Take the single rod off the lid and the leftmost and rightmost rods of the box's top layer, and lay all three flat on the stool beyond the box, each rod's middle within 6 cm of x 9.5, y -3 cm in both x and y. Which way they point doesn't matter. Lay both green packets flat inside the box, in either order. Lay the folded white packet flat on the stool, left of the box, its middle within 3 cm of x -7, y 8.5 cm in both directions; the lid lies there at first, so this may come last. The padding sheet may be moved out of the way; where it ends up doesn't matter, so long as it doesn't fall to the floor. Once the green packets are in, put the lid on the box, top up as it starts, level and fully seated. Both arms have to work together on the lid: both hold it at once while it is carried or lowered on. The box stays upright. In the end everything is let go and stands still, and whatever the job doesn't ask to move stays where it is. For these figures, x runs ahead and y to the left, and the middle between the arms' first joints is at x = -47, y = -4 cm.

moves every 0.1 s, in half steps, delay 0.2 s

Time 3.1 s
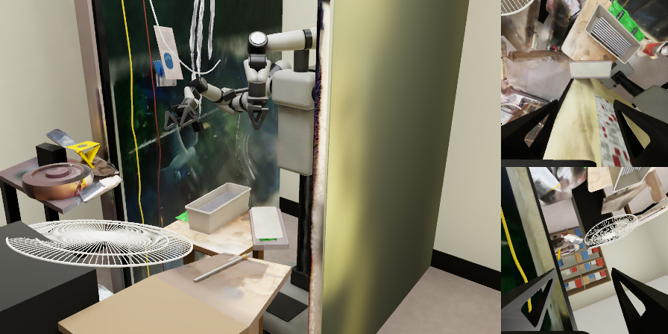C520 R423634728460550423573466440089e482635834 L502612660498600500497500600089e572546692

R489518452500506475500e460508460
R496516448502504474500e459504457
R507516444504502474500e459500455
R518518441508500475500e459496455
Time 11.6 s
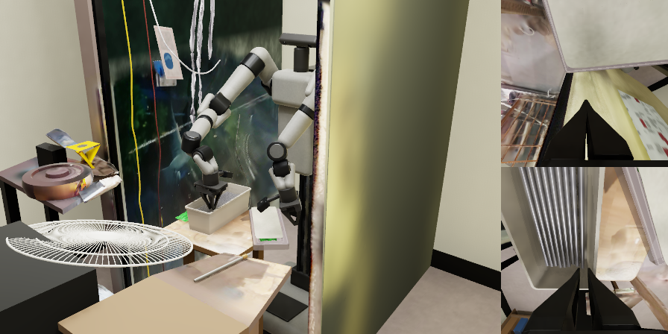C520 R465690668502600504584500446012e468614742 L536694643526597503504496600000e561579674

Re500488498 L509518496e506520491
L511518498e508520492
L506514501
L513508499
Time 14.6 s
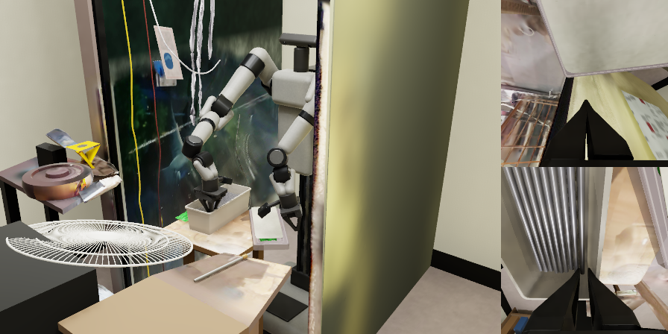C520 R464695667501600503584501447012e470616740 L537698643527596502506496600000e561583673

R507510504
R507510504
R507510504
R509510504
R507510504
R507510504
R510512502
R512514503
R510512502
R509510504
R509510504
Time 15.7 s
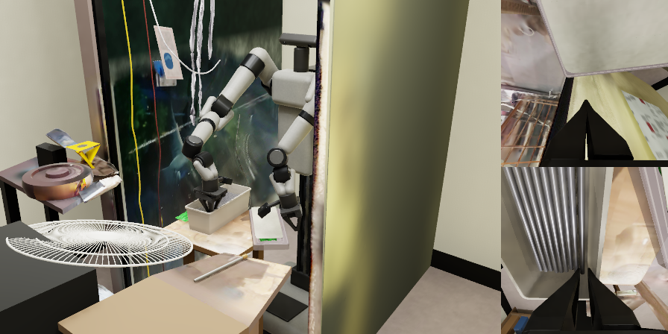C520 R464695667500600503585501447012e470616740 L537698643527596502506496600000e561583673

R509510504
R507512506
R507512506
R507510506
R507510506
R507512506
R507512506
R507512506
R509512506
R509510504
R507512506
R507512506
R504510507
R502510509
R502510509
R504510507
R507508506
R507508506
R505510505
R507510506
R507508506
R504510507
R504510507
R504508507
R505510505
R507510506
R507508506
R504510507
R504510507
R504506507500500498488
R504504507500500498488
R502504507500498498495
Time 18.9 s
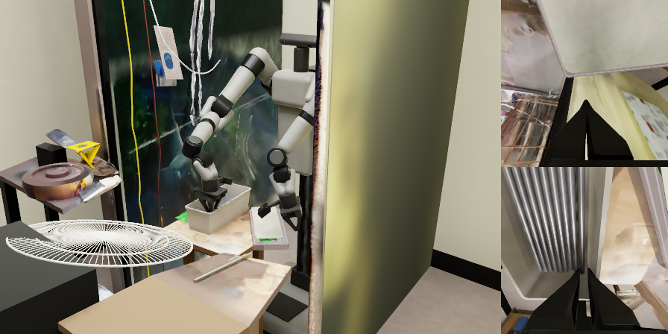C520 R464695667501600503585501447006e470616740 L537698643527596502506496600000e561583673

R501504504502498499495
R501488502500500498495
R497472505
R502450500
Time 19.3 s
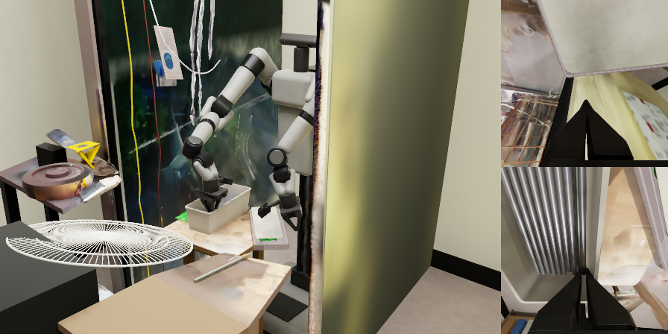C520 R465695668503600503584500446006e470615741 L537698643527596502506496600000e561583673

R495434497
R489450493
R489476495
R492494500
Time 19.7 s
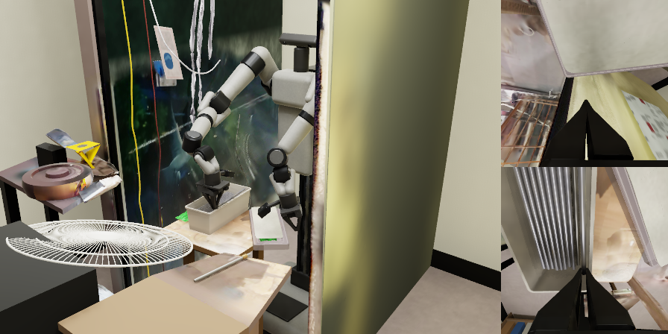C520 R466686668504600503585498447006e468612742 L537698643527596502506496600000e561583673

R493498502
R493498502
R493498502
hold
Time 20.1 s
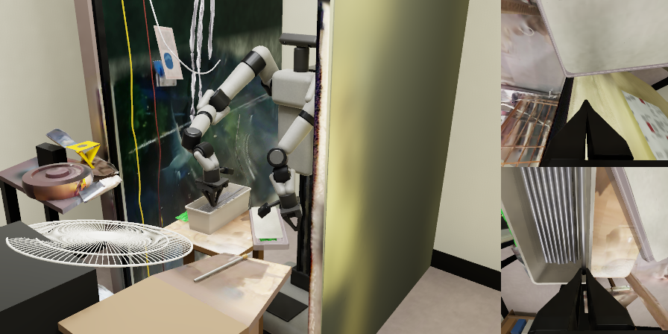C520 R466686668503600503585499447006e467611742 L537698643527596502506496600000e561583673

hold
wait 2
R492490500500510500495
R483482502500522500495
R472488506501532502495
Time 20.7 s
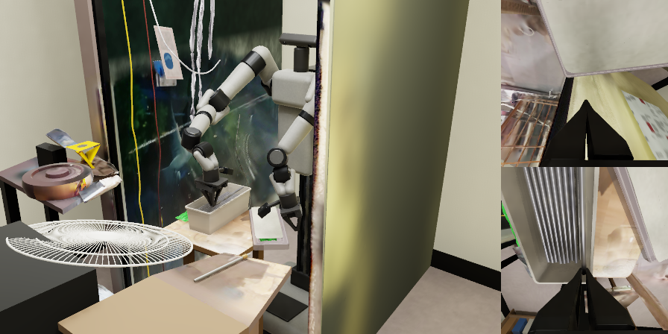C520 R465686668504600503583499445006e466610743 L537698643527596502506496600000e561583673

R465494508501538502495
R465500508500540500495 L500522502
R465502510500538500495 L498546501
R467502510502538500495 L500554502
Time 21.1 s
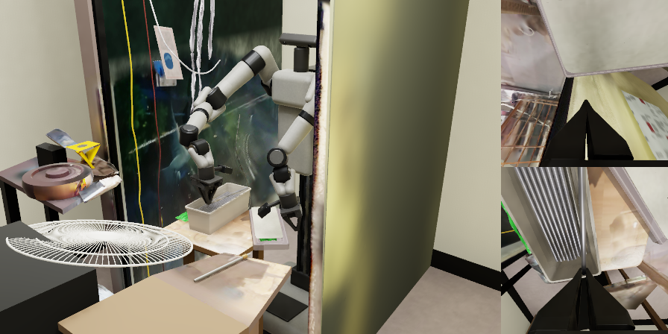C520 R460684668504600502567499425006e463609748 L537699643527596502506496600000e561585673

R471502509502538500495 L490548506
R471502508500540500495 L479528501
R469502509500540500495 L478514497
R469504511502540499495 L472502497500504502500
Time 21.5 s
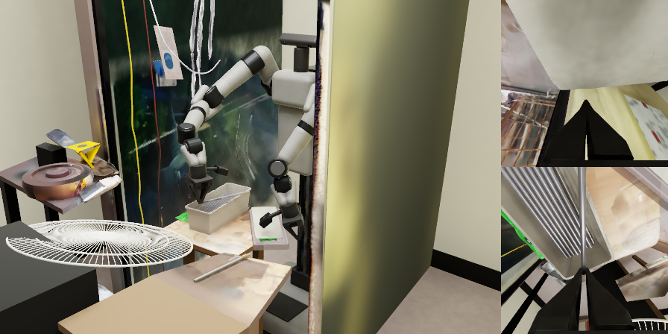C520 R453683669503600501543499410006e460609753 L538708643529596503505496600000e559590672

R469504511502538499495e492490515 L470500495500508502500
R471502508500538500495e493488513 L470500495499512504500
R470502507500538500495 L468500494501514506500
R467494500496540499495 L466500496502516507500
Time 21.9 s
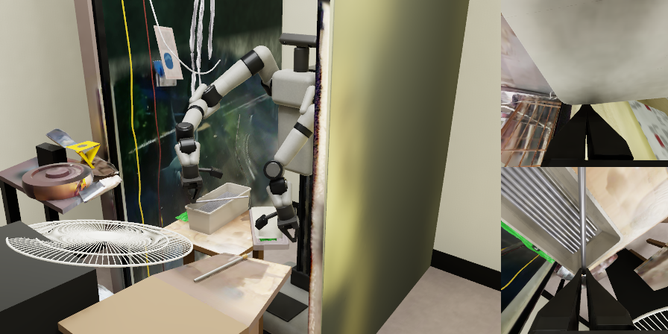C520 R447685672504600503516502401006e458609756 L534709641528596500510497599000e556592673

R469494501496540501495 L462498497502518507500
R471496501498540501495 L457498498502520509500
R471500501498540500495 L455498499502520509500
R471502501498538500495 L447496500502522511500
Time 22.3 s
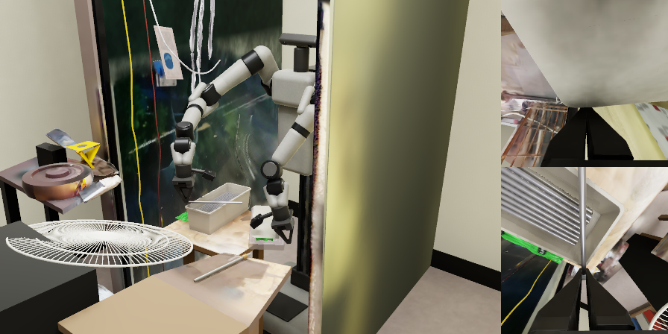C520 R440684673503600501487501401006e457608758 L530710641525597499520496598000e555592673

R470500503498538500495 L448496502502522509500
R468500503498540500495 L454498501502520509500
R468502503498540500495 L456498502502520507500
R469502501498540500495 L458498504502520507500
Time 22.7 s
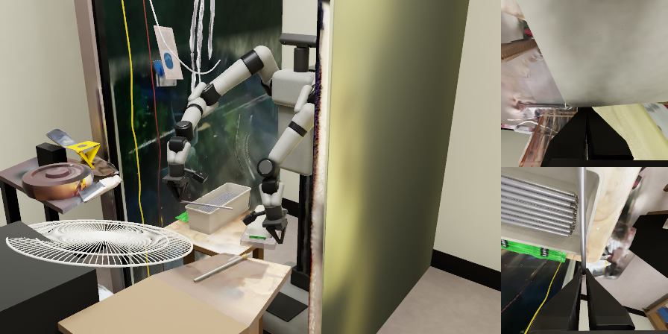C520 R434684674503600500461501408006e457608759 L521709640519598496533497594000e553592674

R468504503498540500495 L457498506502522507500
R478524499498534500495 L459500509504522507500
R485544494498526500495 L459498507504520507500
R497568495500514500495 L463498508502516507500
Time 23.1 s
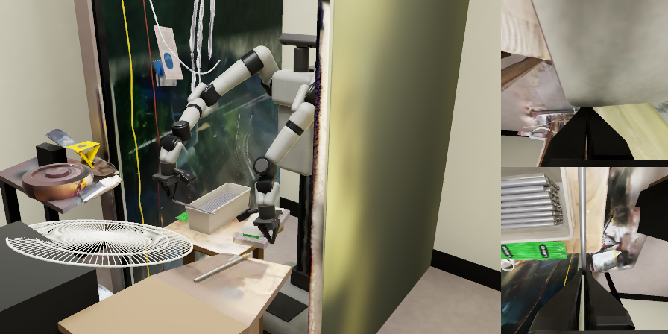C520 R426684675503600498437500422006e458610757 L514709640514599496546497589000e551592675

R503578497 L470498507503514505500
R508570494 L474498506503512505500
R508566492 L487494503501510502500
R506570491 L500488500501508502500
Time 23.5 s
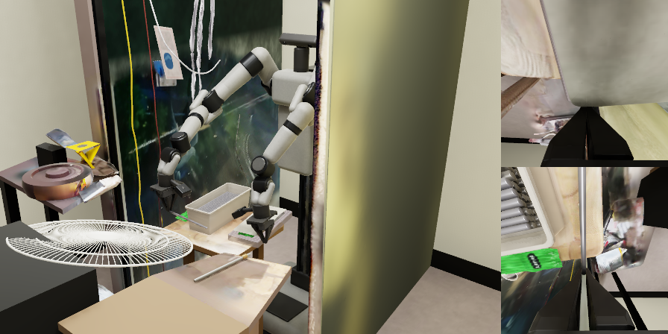C520 R426698676503600499432501427006e461615753 L509709641511599496554498584000e550591676

R506552493 L504490499
R512536493 L500460498
R508526492 L505434495
R504520491 L503432488e527452498
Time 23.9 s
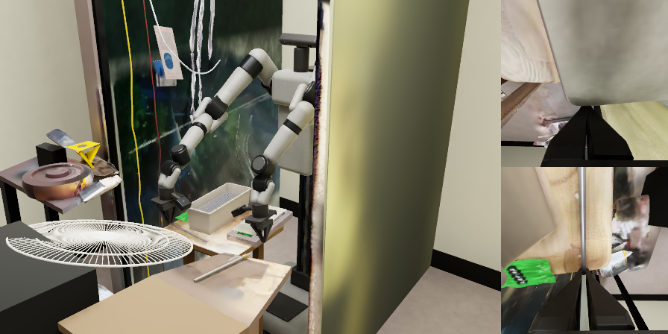C520 R426709676503600499432502427006e465619748 L509707642510599497557497582000e551589676

R504512493 L497438495498512501500e527454500
R505506495 L492442508500526502500
R502506499 L492456517501534502500
R502504499 L484462508499538504500
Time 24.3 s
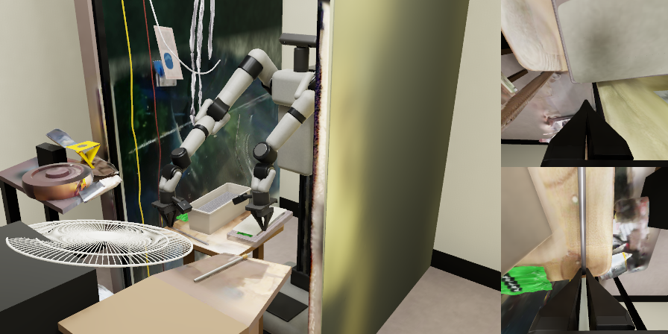C520 R426710675503600498432501427006e467620746 L509696643509600496564497576000e555581676

R502506499 L488474514501538502500
R502504499 L487478520504540501500
R504506501 L486476517501540502500
R502504500 L488476514500538502500e518486500
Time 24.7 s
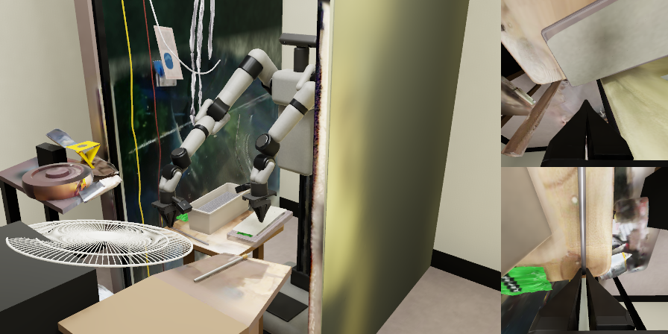C520 R426710675503600498432500427006e467620746 L506690646505600496583498556000e557575677

R501504502 L488478518501538502500e519488496
R502504500 L488478516503536503500
R501504502 L491480519504538501500
R504504501 L488476518502540500500
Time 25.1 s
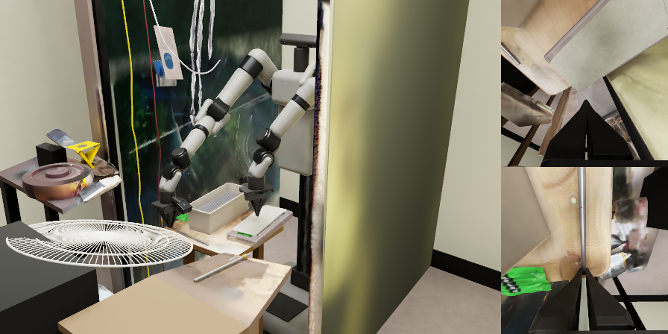C520 R426710675502600498432500427006e467620746 L503687650502600496595499532000e558572678

R501504502 L488476516502538500500
R501504502 L488478516502538500500e508492500
R501504502 L488478516502538500500e508494500
R503502503 L486478517502536500500
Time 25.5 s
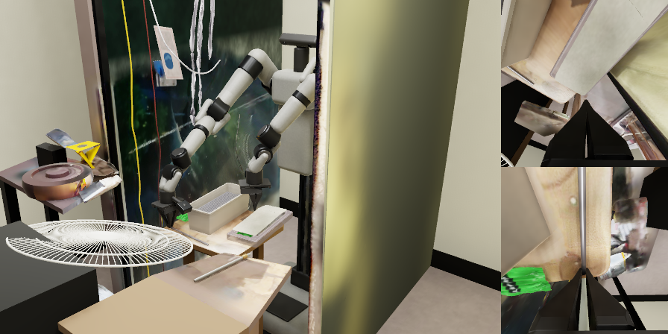C520 R426710675502600498432500427006e467620746 L501683653501600497600499504000e559570678

R502502500 L496488509502522500500
L492486506500520500500
R499504504 L492486508502522500500
R501504504 L488484505500522502500
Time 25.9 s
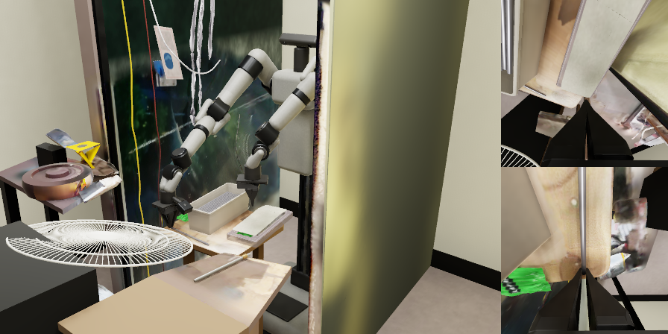C520 R426710674502600497432500427006e467620746 L500681657501600500599499485000e559569678

R501502504 L486486505500516502500
R501502504 L486484509501518502500
L486484507501520502500
R504502499 L486484505500518502500
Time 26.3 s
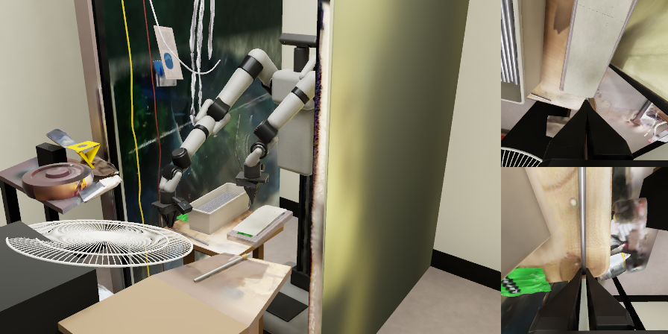C520 R426710674502600498433500426006e467620746 L499679658501600501596499473000e558569679

R504502499 L489488503500510502500
L491492502
L494494499
L494494499
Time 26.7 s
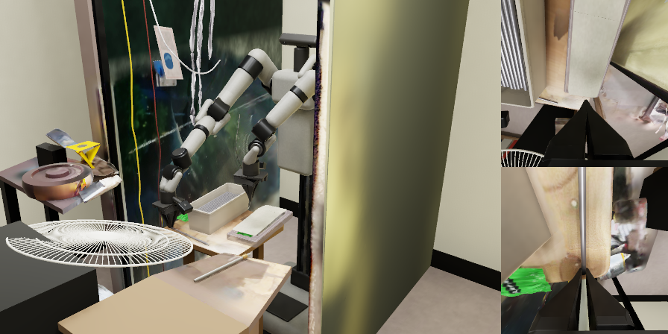C520 R426710674502600498433500426006e467620746 L498678659501600501594499466000e558569679

L494494499
L494494499
L496496499
hold
hold
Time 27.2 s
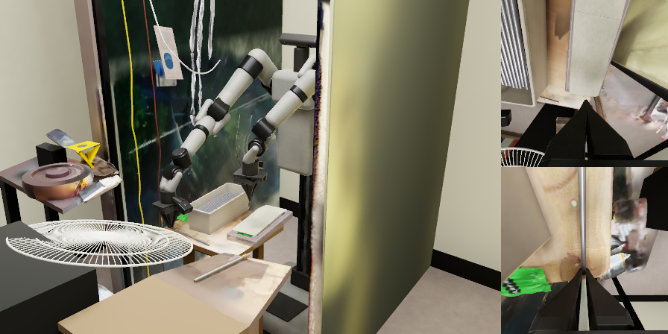C520 R426710674502600498433500426006e467620746 L498677659500600501594500465000e558568679

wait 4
R502502499498500500514
R502502499498500500508
R504502501500500498505
R495494497
R495494497
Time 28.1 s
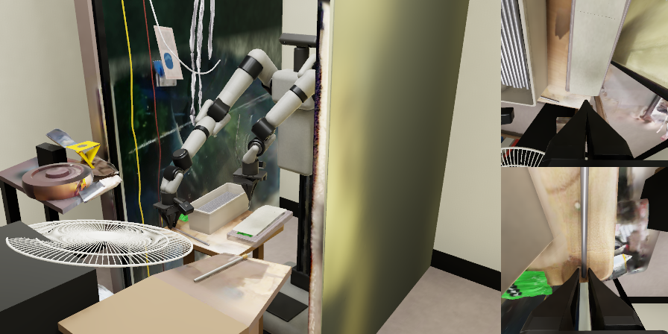C520 R427711674503600498433500426014e467620746 L497677659500600501594500465000e558568679

R492494500
R494494501
R497494497
R497470497
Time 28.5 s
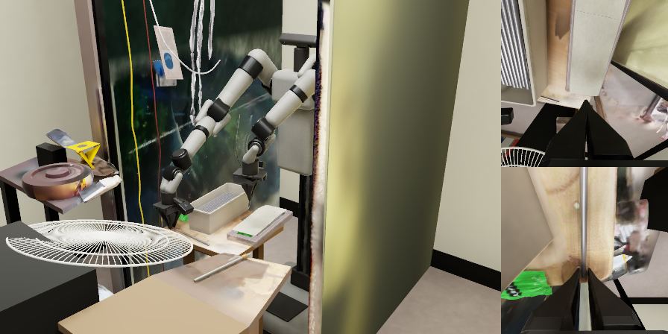C520 R427711674504600497432500426013e466620747 L497677659500600501594500465000e558568679

R497448497
R490410498
R481378495
R485372494497494503500
R492382498497488503500
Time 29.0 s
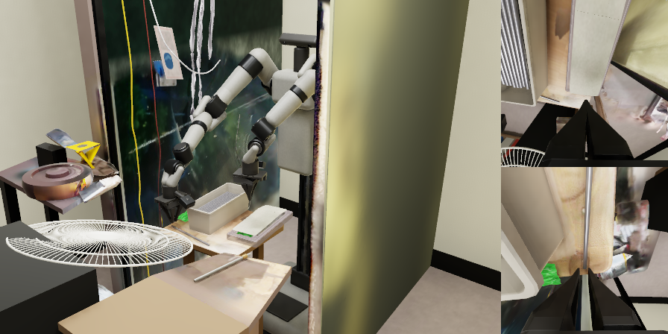C520 R428699675504600498433501426013e462615752 L497677659500600501594500465000e558568679

R501430502500476502500
R507470504500466502500
R518494504500462500500
R519494507500462500500
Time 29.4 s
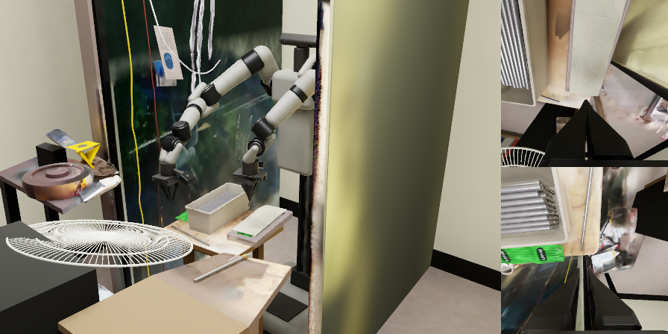C520 R429684674503600497445499416013e458608758 L497677659500600501594500465000e558568679

R516488502500462502500
R516488502500462502500
R516488502500462502500
R514488501500460502500
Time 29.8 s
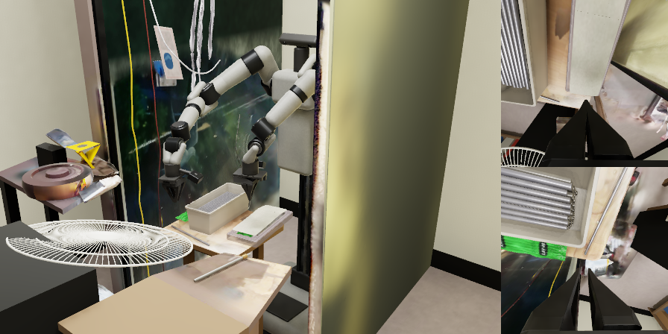C520 R433685676505600499469500405013e457607760 L497677659500600501594500465000e558568679

R514488501500460502500
R514486501500462502500
R510486502500464502500
R507488504500464502500
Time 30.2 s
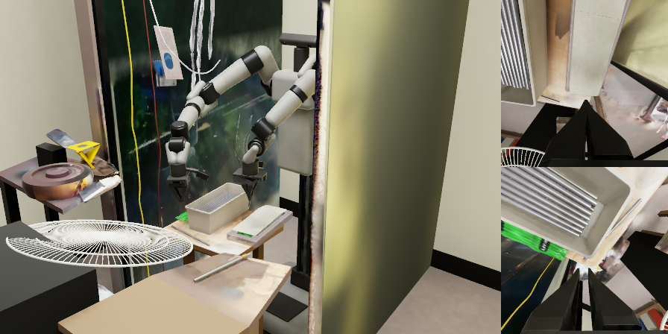C520 R438685676506600499498499400013e456607761 L497677659500600501594500465000e558568679

R509490504500464502500
R513486497498462501500
R511486497498462501500
R514486495498462501500
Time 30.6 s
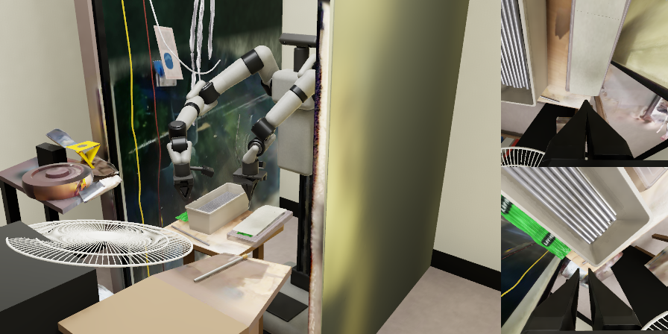C520 R441685679505600502524501403013e456607760 L497677659500600501594500465000e558568679

R519484490498462501500
R519484488496462501500
R519484488496462501500
R519486490496462501500
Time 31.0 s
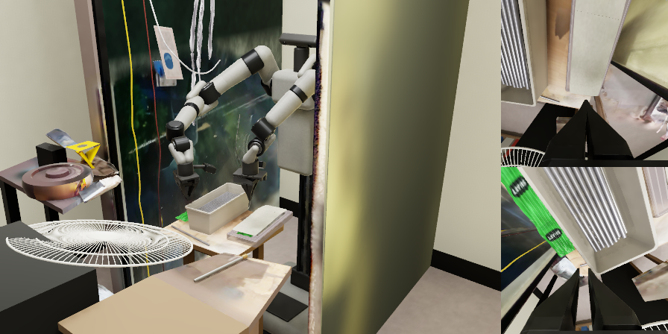C520 R444685680504600504549501413013e457606758 L497677659500600501594500465000e558568679

R519486490496460499500
R519486490498460500500
R521488491498462500500
R525490490496462499500
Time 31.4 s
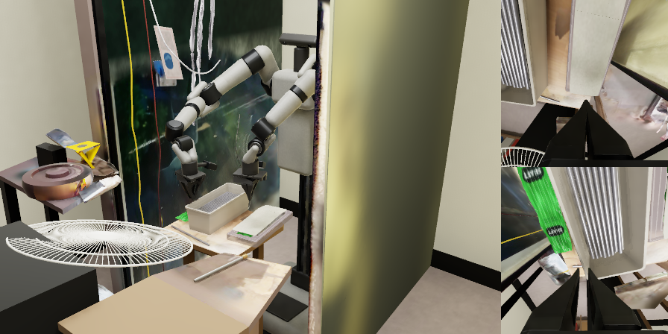C520 R447684681503600505571501430013e459607754 L497677659500600501594500465000e558568679

R517500490496476499500
R508512492498490500500
R505516495498494500500
R505512495
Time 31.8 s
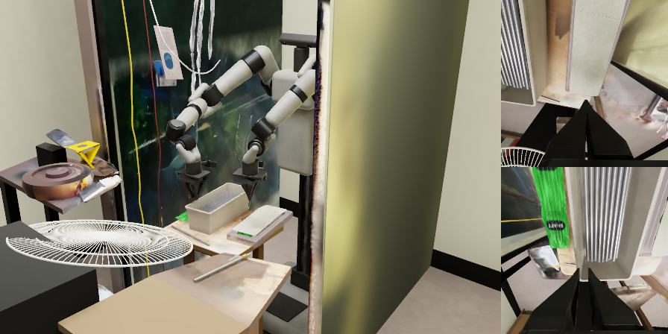C520 R449685680502600505582501443013e460608751 L497677659500600501594500465000e558568679

R506506491
R506506491498496500500
R507504489496494499500
R509504488497496497500
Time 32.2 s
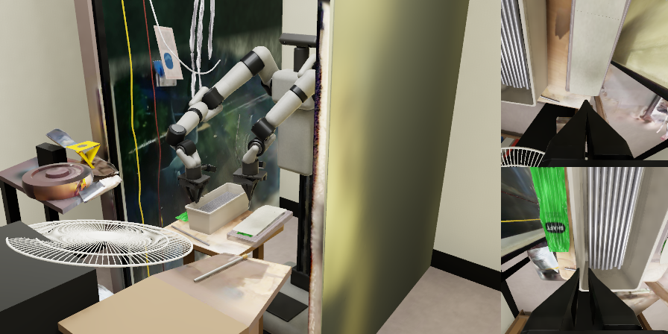C520 R449689681501600505583502445013e461611751 L497677659500600501594500465000e558568679

R508504492
R508502492
R508500492
R508500492
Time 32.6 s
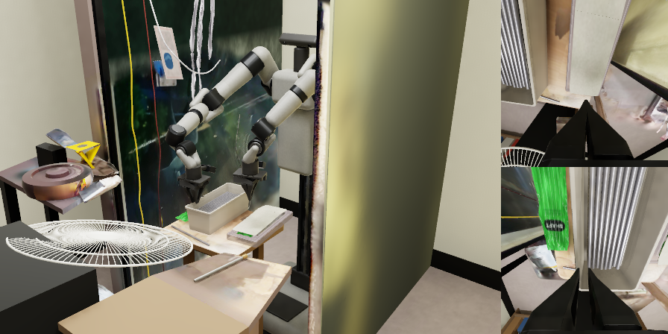C520 R449689681502600504585501447013e462611750 L497677659500600501594500465000e558568679

R508502492
R508502492
R508500492
R508502492
R508500492
R508500492
R508502492
R508502492
R508500492
R511512490
R511522490
R513530491
R500500500500500500500
R500500500
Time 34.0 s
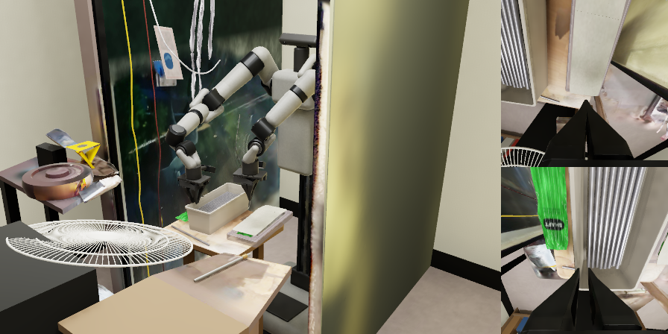C520 R449690680501600504585501447013e462612750 L497677659500600501594500465000e558568679

R493476494
R489480493
R491484494
R493490494
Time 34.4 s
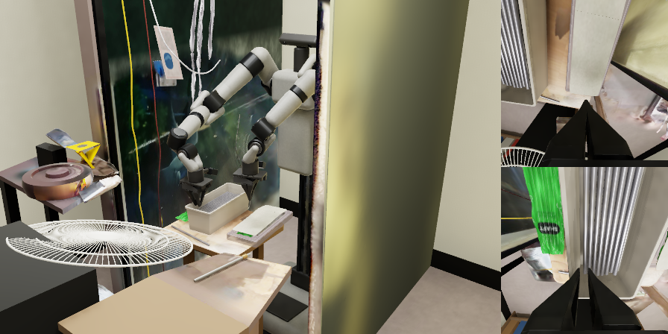C520 R451691680503600505585500448013e462613750 L497677659500600501594500465000e558568679

R495490495
R497490495
R492500492
R493508488496502501500
R498514489
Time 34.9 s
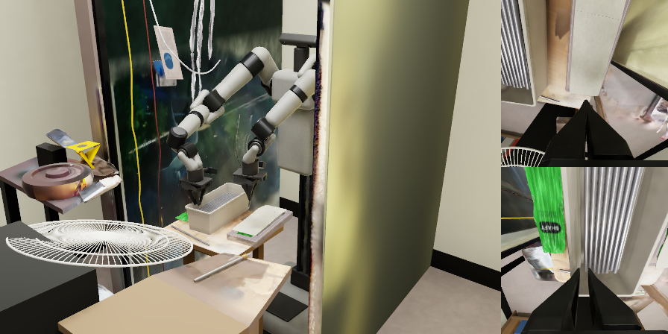C520 R449690680501600504585501447013e462613750 L497677659500600501594500465000e558568679

R501512496
R500512500
R500516500
R500518502e504494493
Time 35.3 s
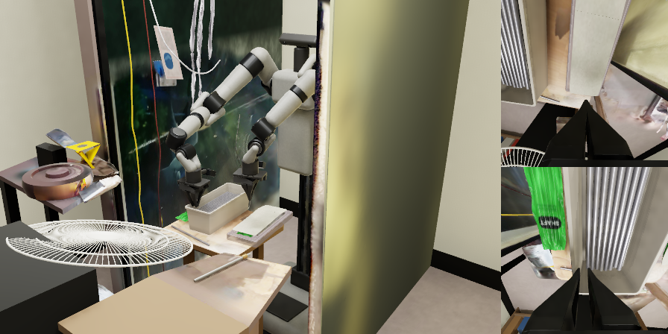C520 R449692679501600502585500447012e463614749 L497677659500600501594500465000e558568679

R501516506e503492495
R495510503
R494504501
R493504502
